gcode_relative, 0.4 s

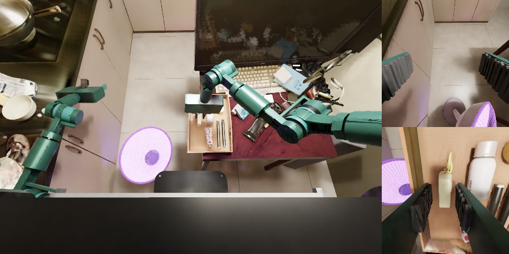R 431 -43 65, 5 7 -100, 0 -100 -7, 28. L 559 452 113, 76 -1 -65, -1 -100 1, 80. Base. Camera 59 -2 842, 37 0 -93, 0 -100 0

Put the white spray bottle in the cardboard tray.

T1 G91 G1 X8.6 Y-58.1 Z30.7 A-0.6 B-1.3 C0.2 S29.4
